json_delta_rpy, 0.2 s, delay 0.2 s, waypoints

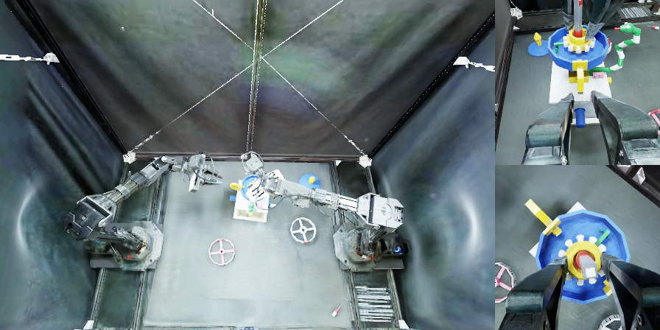R 188 -17 245, 39 32 -86, 64 -77 0, 34. L 210 122 249, -12 -92 -38, -99 13 2, 17. Camera -230 48 1236, 46 -3 -89, 0 -100 3

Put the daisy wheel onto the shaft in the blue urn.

{"right": {"position": {"x": 0.2, "y": 0.0, "z": -4.7}, "grip": 0.35}, "left": {"position": {"x": -0.4, "y": -0.7, "z": 0.0}, "rotation": {"roll": 0.0, "pitch": -0.3, "yaw": 0.0}, "grip": 0.26}}
